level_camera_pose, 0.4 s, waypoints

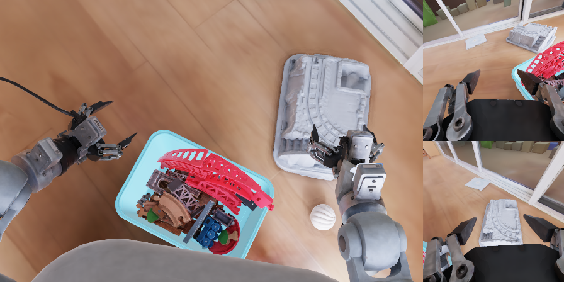R 263 958 282, 2 57 82, 100 0 -3, 101. L -185 968 300, 58 55 60, 60 20 -77, 81. Camera 1203, 0 97 25, 100 0 0
R566740320502557582600500497101 L454742325558555560560520423081

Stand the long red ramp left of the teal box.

L470744330567561542534525409070
